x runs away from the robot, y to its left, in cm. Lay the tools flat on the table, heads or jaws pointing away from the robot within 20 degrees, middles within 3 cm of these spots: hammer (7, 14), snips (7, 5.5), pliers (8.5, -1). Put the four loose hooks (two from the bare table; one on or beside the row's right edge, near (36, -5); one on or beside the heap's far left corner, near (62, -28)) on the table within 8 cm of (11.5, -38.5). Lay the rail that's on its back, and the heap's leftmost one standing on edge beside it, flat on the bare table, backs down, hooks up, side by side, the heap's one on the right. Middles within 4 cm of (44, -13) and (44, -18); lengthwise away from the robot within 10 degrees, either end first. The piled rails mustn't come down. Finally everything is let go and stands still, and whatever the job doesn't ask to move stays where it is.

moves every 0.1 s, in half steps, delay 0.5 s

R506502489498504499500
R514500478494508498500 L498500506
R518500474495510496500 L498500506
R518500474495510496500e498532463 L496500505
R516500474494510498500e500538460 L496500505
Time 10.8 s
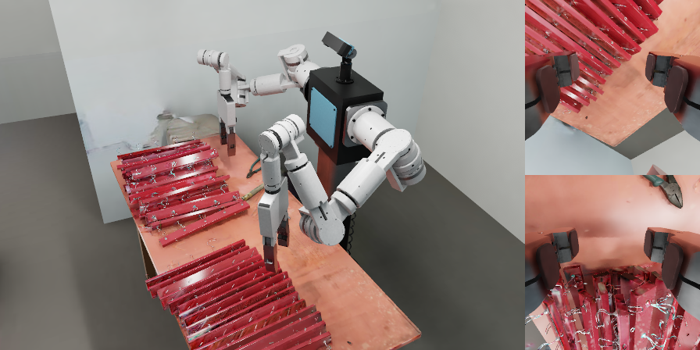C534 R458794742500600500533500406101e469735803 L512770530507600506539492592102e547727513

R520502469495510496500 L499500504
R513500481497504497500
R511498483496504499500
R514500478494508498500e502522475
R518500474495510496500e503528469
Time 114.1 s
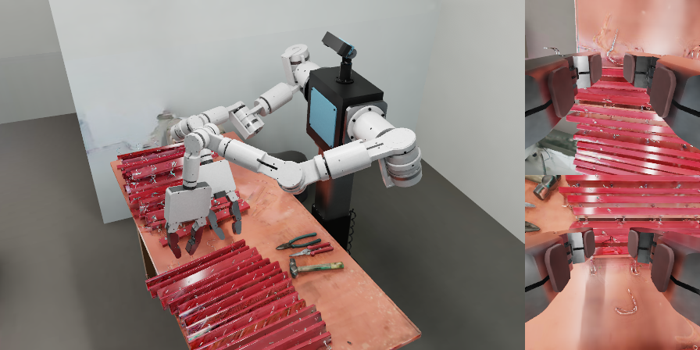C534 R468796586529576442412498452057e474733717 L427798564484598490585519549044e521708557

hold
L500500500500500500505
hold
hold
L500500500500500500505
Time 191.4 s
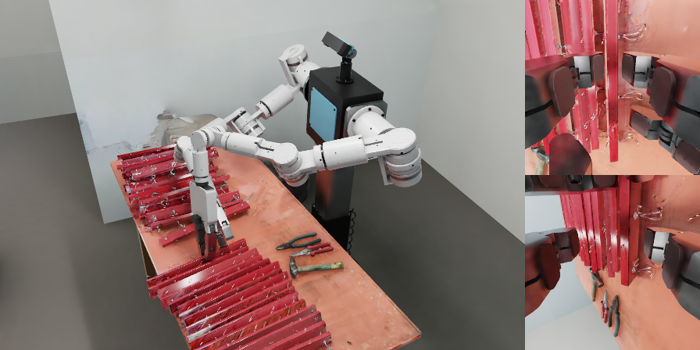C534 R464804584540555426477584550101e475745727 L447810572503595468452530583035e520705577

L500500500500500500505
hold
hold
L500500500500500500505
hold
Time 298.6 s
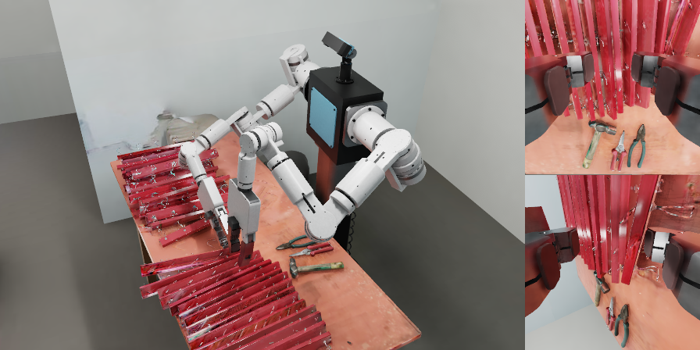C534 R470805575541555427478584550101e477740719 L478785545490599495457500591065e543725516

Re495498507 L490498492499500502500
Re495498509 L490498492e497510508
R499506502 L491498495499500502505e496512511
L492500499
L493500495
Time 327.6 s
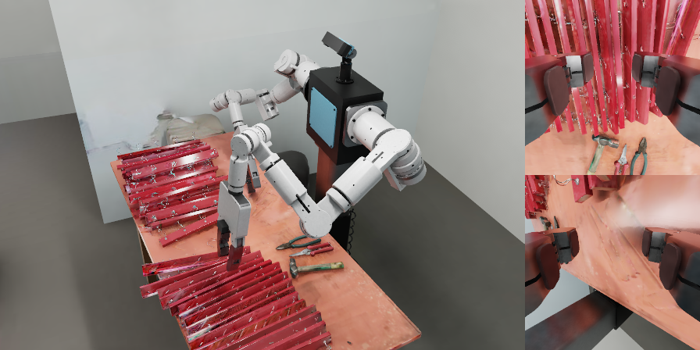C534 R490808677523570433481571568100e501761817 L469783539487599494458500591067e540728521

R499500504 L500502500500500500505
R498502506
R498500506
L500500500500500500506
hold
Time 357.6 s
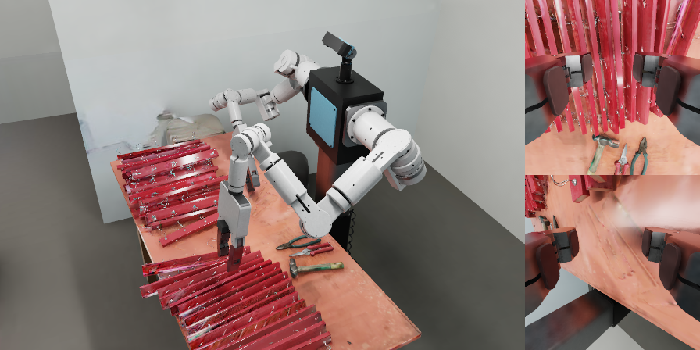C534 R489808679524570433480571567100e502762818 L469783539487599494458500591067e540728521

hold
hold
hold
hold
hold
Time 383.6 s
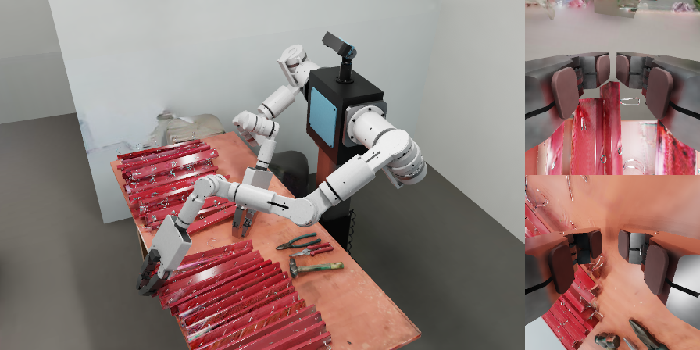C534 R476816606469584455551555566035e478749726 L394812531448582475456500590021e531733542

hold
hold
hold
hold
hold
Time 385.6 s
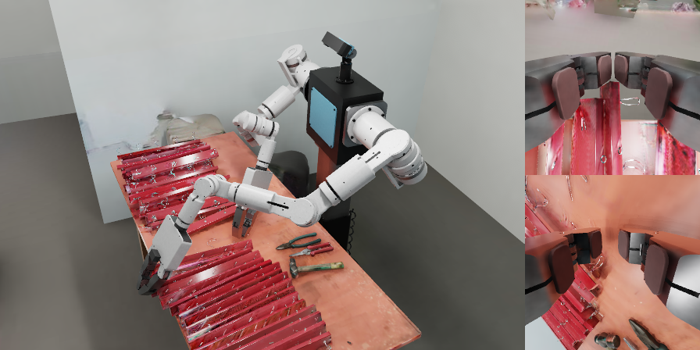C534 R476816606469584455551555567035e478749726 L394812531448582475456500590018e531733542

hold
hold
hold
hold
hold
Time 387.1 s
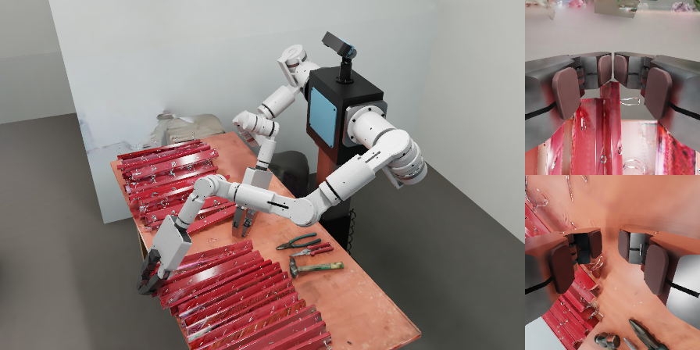C534 R476816606469584455551555567035e478749726 L394812531448582475456500590018e531733542

hold
hold
hold
hold
hold
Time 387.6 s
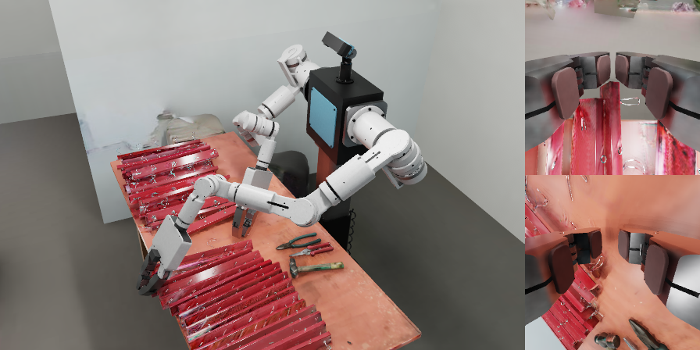C534 R476816606469584455551555567035e478749726 L394812531448582475456500590021e531733542

hold
hold
hold
hold
hold
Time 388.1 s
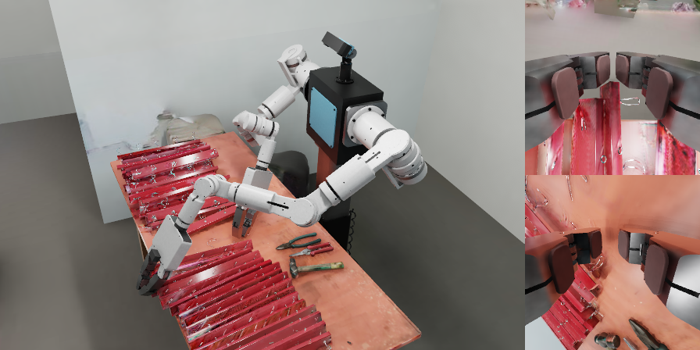C534 R476816606469584455551555567035e478749726 L394812531448582475456500590019e531733542

hold
hold
hold
hold
hold
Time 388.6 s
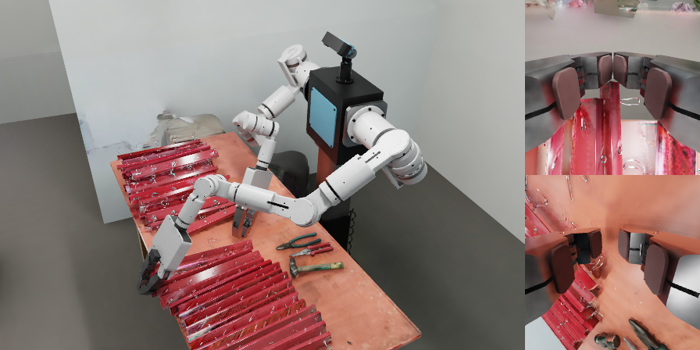C534 R476816606469584455551555567035e478749726 L394812531448582475456500590019e531733542

hold
hold
hold
hold
hold
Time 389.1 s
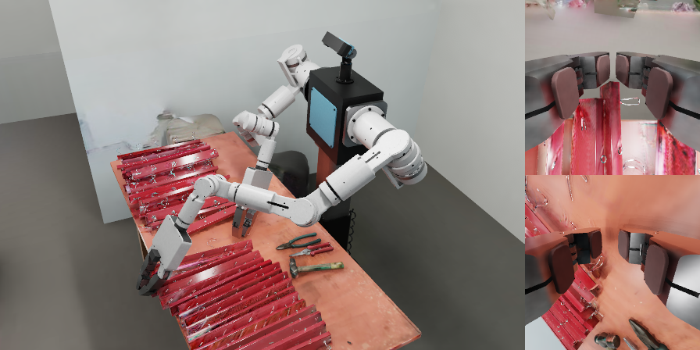C534 R476816606469584455551555567035e478749726 L394812531448582475456500590021e531733542

hold
hold
hold
hold
hold
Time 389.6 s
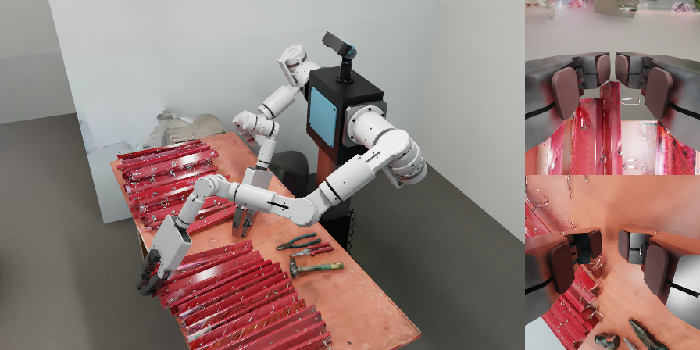C534 R476816606469584455551555567035e478749726 L394812531448582475456500590019e531733542

hold
hold
hold
hold
hold
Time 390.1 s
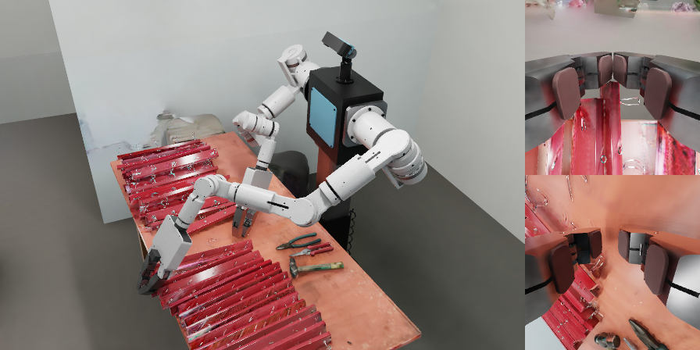C534 R476816606469584455551555567035e478749726 L394812531448582475456500590019e531733542

hold
hold
hold
hold
hold
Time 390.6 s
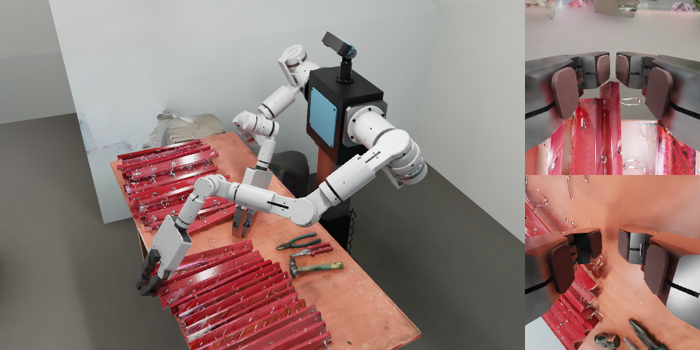C534 R476816606469584455551555567035e478749726 L394812531448582475456500590021e531733542

hold
hold
hold
hold
hold
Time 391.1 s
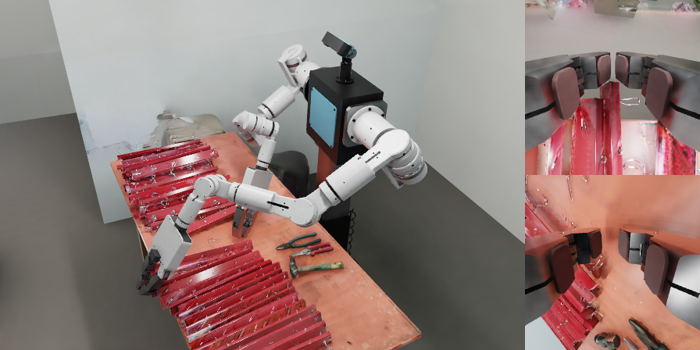C534 R476816606469584455551555567035e478749726 L394812531448582475456500590019e531733542

hold
hold
hold
hold
hold
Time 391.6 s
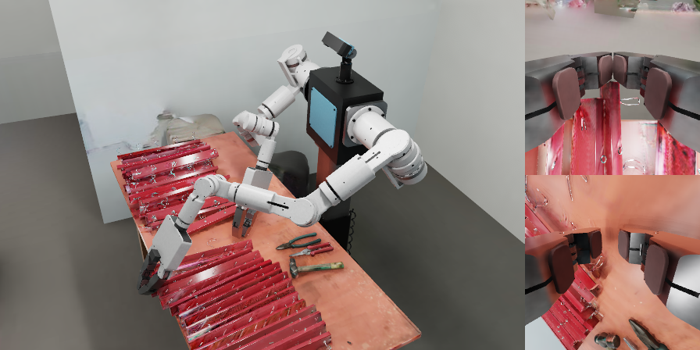C534 R476816606469584455551555567035e478749726 L394812531448582475456500590019e531733542

hold
hold
hold
hold
hold
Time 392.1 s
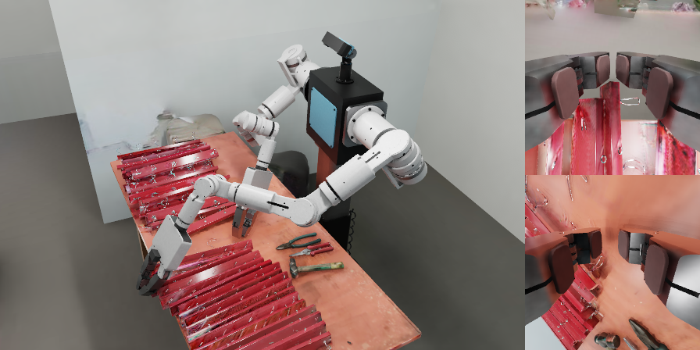C534 R476816606469584455551555567035e478749726 L394812531448582475456500590020e531733542

hold
hold
hold
hold
hold
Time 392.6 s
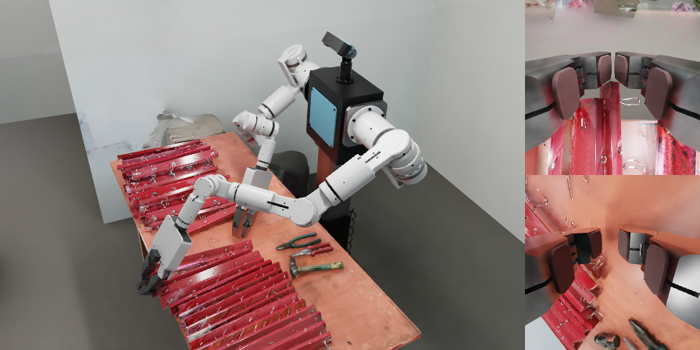C534 R476816606469584455551555567035e478749726 L394812531448582475456500590018e531733542

hold
hold
hold
hold
hold
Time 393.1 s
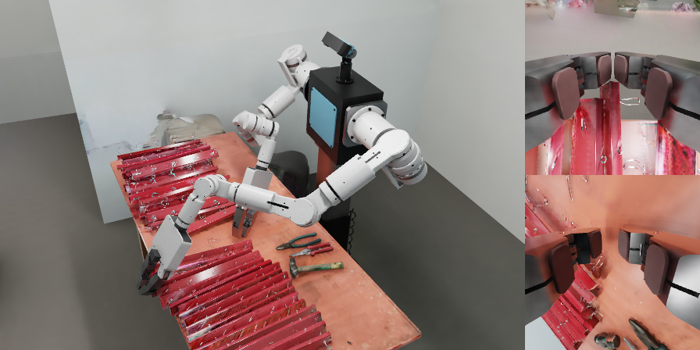C534 R476816606469584455551555567035e478749726 L394812531448582475456500590020e531733542

hold
hold
hold
hold
hold
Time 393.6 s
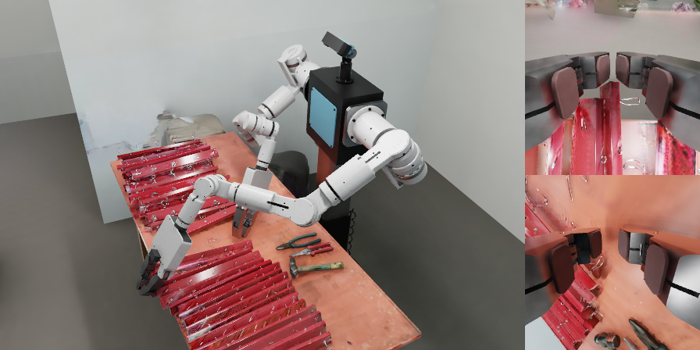C534 R476816606469584455551555567035e478749726 L394812531448582475456500590020e531733542

hold
hold
hold
hold
hold
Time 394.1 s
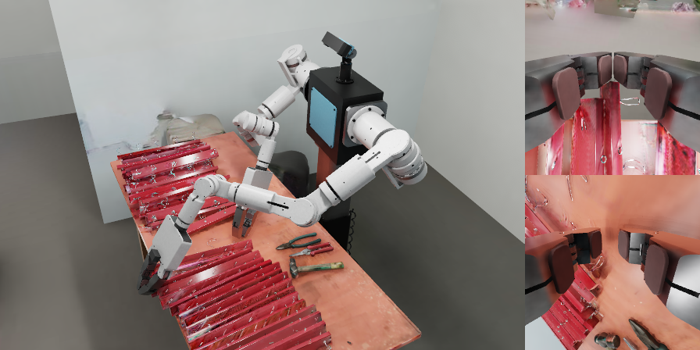C534 R476816606469584455551555567035e478749726 L394812531448582475456500590018e531733542

hold
hold
hold
hold
hold
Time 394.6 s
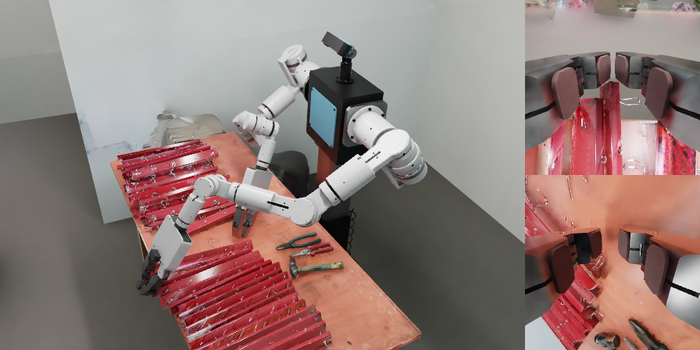C534 R476816606469584455551555567035e478749726 L394812531448582475456500590020e531733542

hold
hold
hold
hold
hold
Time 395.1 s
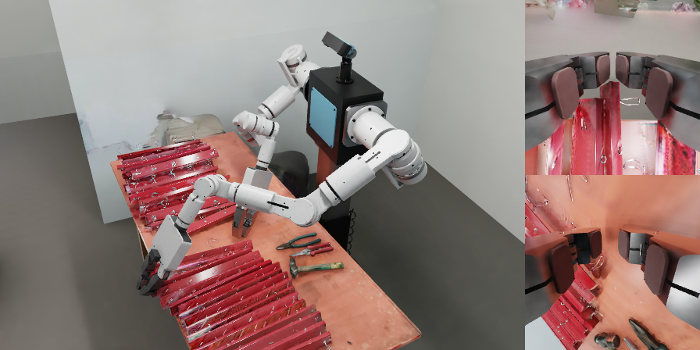C534 R476816606469584455551555567035e478749726 L394812531448582475456500590019e531733542

hold
hold
hold
hold
hold
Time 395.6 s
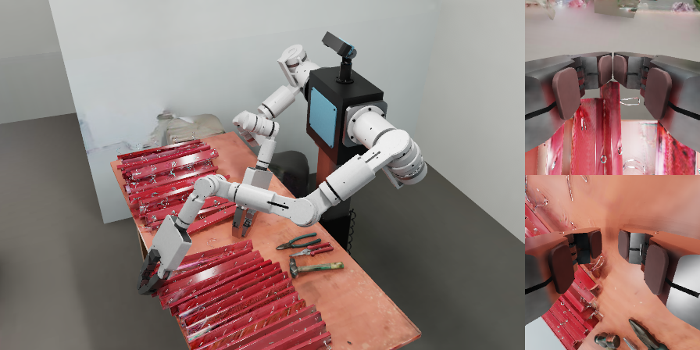C534 R476816606469584455551555567035e478749726 L394812531448582475456500590018e531733542

hold
hold
hold
hold
hold
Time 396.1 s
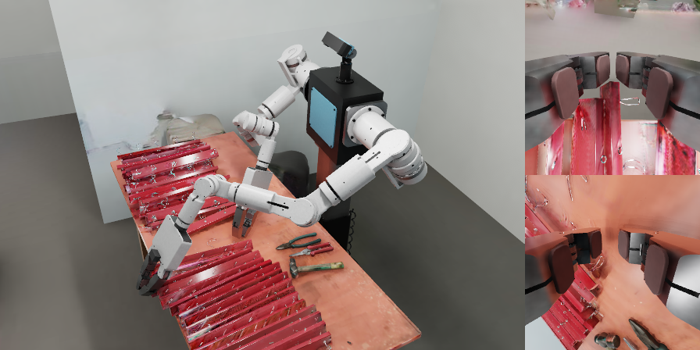C534 R476816606469584455551555567035e478749726 L394812531448582475456500590021e531733542

hold
hold
hold
hold
hold
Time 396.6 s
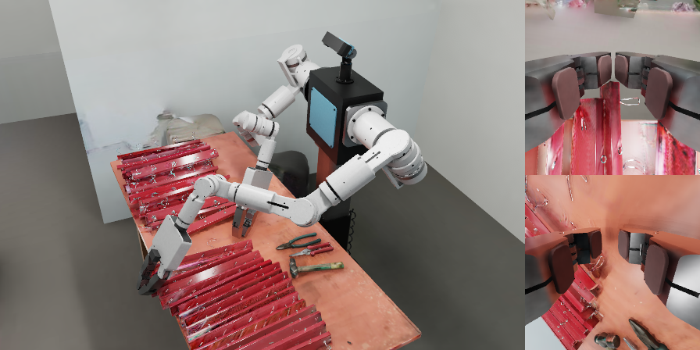C534 R476816606469584455551555567035e478749726 L394812531448582475456500590018e531733542

hold
hold
hold
hold
hold
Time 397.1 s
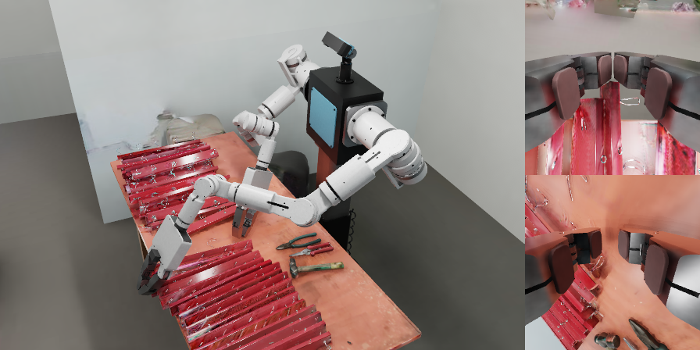C534 R476816606469584455551555567035e478749726 L394812531448582475456500590020e531733542

hold
hold
hold
hold
R507500509501494498500 L497490497
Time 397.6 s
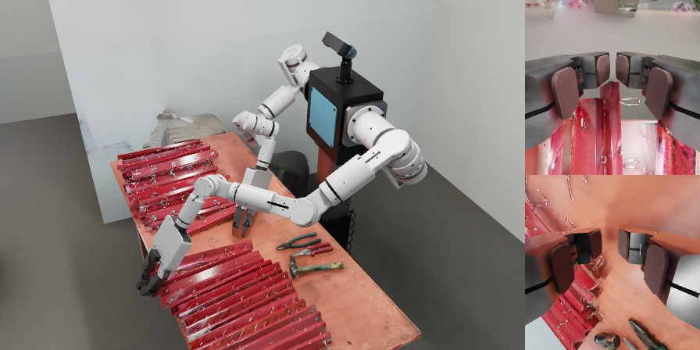C534 R476816606469584455551555567035e478749726 L394812531448582475456500590020e531733542

R517500519501490498500 L495480496
R518502521503490499500 L491472495501502498500
R519502519503490499500 L491472495
R513500517500492500500e507522517 L494472504
R511500517500494500500e511526517 L498474512
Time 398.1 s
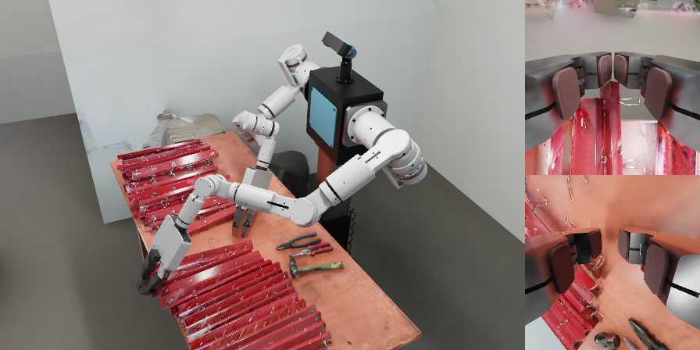C534 R477816607470584455551554567035e478749727 L394812531448582475456500590018e531733542

R516502514501494498500 L499474515
R513500511500492500500 L498474516500502500500
R510500512500492500500 L498474516
R512500515500494500500 L499474515501502498500
R507500511e509516510 L498482512
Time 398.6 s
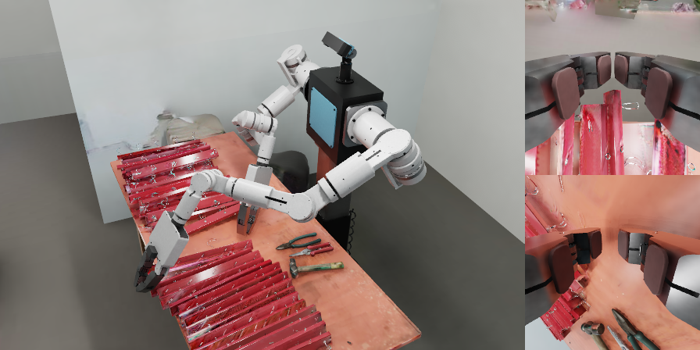C534 R481816611474585453545553572034e477751732 L393806529449582475456501590020e529729543

R507502509500494500500e511518510 L496492518
R513502511501492498500 L496500524
R510500512500494500500 L496500528500502500500
R509500512500494500500 L495500530
R510500512500492500500 L496502528
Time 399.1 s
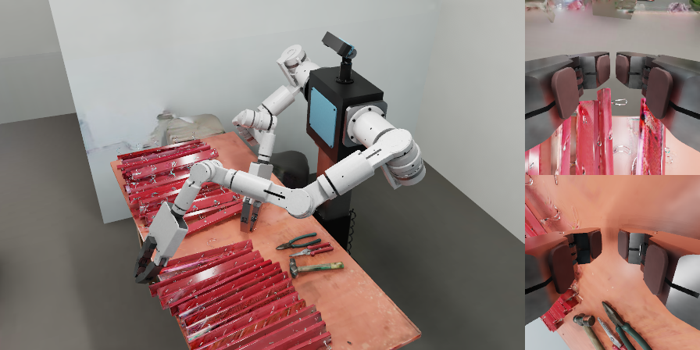C534 R484816615477585452541553574035e477754735 L393799534449583476458501591020e528725544

R510500512500492500500e507516515 L498502529501502498500
R508502513500492500500e510518512 L496502528
R507502509 L495498519
R507500509500496500500 L497500520
R509500510500494500500 L497502526
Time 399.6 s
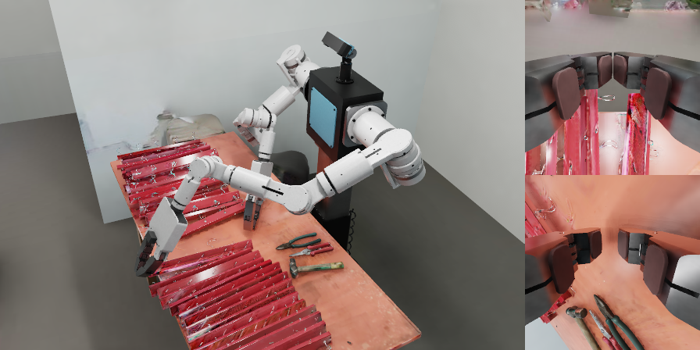C534 R487815618481585451536553577035e478756739 L392799540449583477458500591018e526724547

R508500513500494500500 L495502530501502498500
R508500513500494500500 L496500528
R508500513500492500500e506512513 L496500528
R510500512500492500500e508512513 L495502530
R510502512500494500500 L495502530
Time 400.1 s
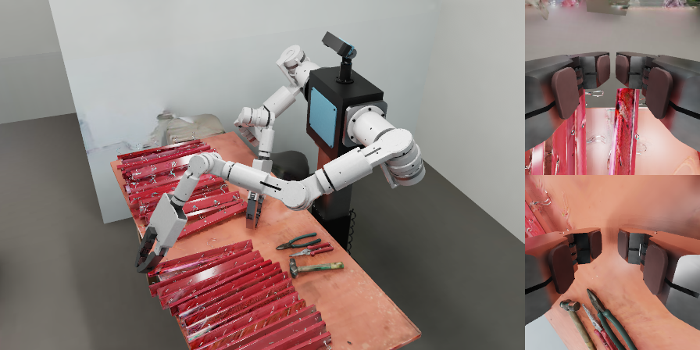C534 R489815620483585449531553579035e479759742 L391800546450584477459500591021e525723552

R505500508 L497500520
R505500510500496500500 L498500518500502500500
R506500513500492500500 L498502525
R505502515500492500500 L496502528503502499500
R506500513500494500500 L495502530
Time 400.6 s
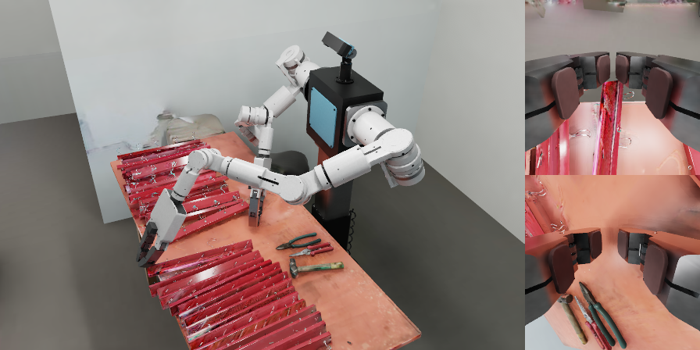C534 R491815624487585448526553581034e479761746 L391800554451584478460501591019e523721557

R508500513500494500500 L496502528
R508500513500492500500 L497502531
R507500515500492500500 L496502528500502500500
R503500510e508510507 L497502520
R502500511500494500500e509512512 L498508516e497492520
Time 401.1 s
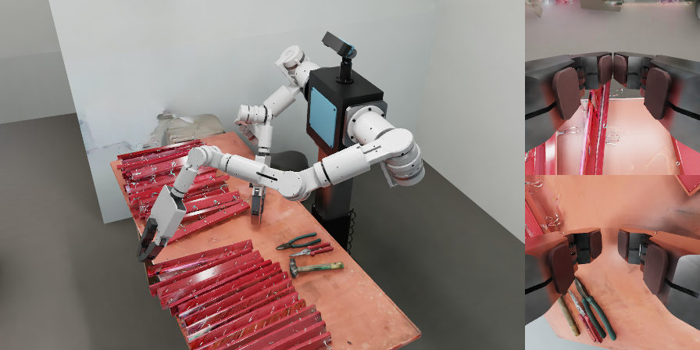C534 R493815627489585448521553582035e479761750 L390801559451584478460501592019e523720561

R508500518500492500500 L498516518e498494523
R507502522500490500500 L499520521e498494525
R506500519498490499500 L498520523e497492526
R505500521498492499500 L499520521501502498500e498490529
R503502514 L500512513e498492523
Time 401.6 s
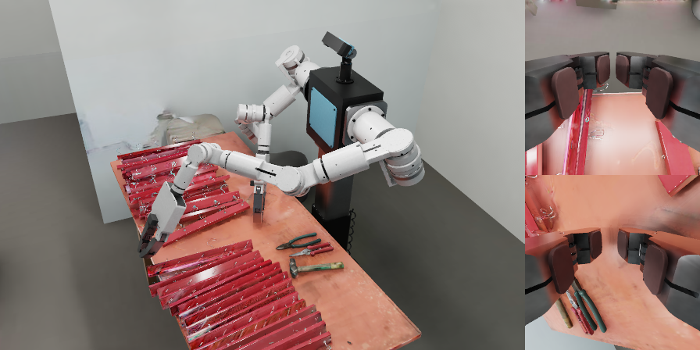C534 R495815630493585447516553583034e479762755 L389802566451585480461500592021e522719566

R501502515500494500500 L500516511
R503500520498488499500 L501524509
R501500526498488499500e514514539 L501528509
R501500526498490499500e517516536 L501528509e500502517
R504500518498492499500 L501522509
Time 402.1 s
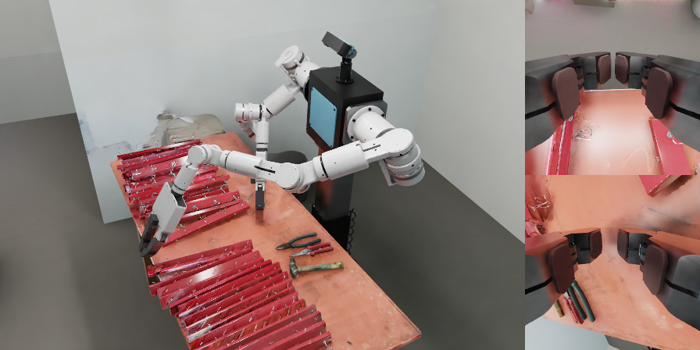C534 R497815635497584446509554584034e479763761 L388806571451585480462500592018e521718570

R500502523498492499500 L501512504
R501500528498488499500
R497502531498488499500
R498502529497490501500
R497502531497490501500e516508538
